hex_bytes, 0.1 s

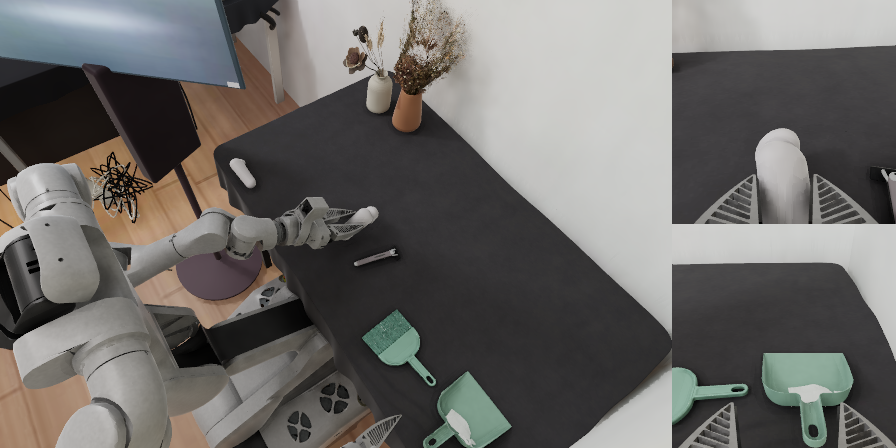R 136 968 121, 71 53 47, 55 0 -84, 68. L 50 1050 665, 76 49 43, 49 0 -87, 36. Camera 1113, 0 85 53, 100 0 0

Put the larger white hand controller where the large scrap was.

80080080080080080069D7F78048047FB7E8800FFF
